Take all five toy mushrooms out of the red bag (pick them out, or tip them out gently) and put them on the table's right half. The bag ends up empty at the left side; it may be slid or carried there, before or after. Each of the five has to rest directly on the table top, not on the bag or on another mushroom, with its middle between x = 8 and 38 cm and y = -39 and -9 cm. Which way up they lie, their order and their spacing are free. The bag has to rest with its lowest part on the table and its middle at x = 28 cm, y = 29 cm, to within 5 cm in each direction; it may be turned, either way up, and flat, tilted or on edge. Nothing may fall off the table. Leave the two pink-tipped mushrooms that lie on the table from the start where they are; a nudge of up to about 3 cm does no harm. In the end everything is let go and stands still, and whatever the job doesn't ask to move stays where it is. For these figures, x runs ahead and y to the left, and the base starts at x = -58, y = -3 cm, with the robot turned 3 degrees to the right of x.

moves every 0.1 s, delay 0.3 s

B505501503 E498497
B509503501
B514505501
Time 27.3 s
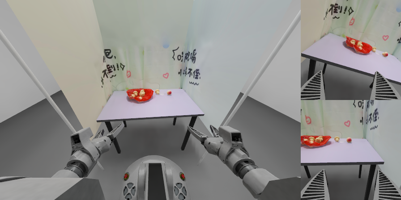C533 R567606339499536593600498502119e547565177 L441605339503535594594467509119e453564175 E500533

B518506500
B520507500
B520508501
B521508501
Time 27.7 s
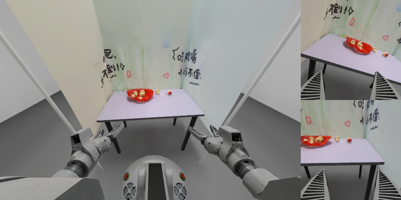C533 R567606340499536593600498502119e547565177 L441605339503535594594467509119e453564176 E500533

B520508500
B521508500
B521508500
B521508500
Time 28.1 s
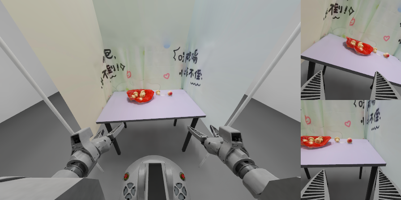C532 R574601335499536593600498502119e555561172 L449601334503535594594467509119e461559171 E500533

B521508500
B521508500
B520508500
B520508500
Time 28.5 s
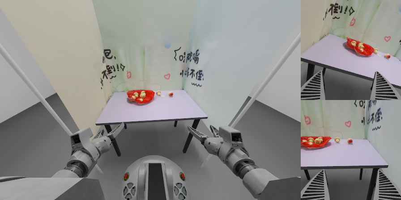C534 R570603337497536593600498504119e553563174 L444603334502535594594467511119e459562171 E500533

B520509500
B520509500
B521509500
B521508500
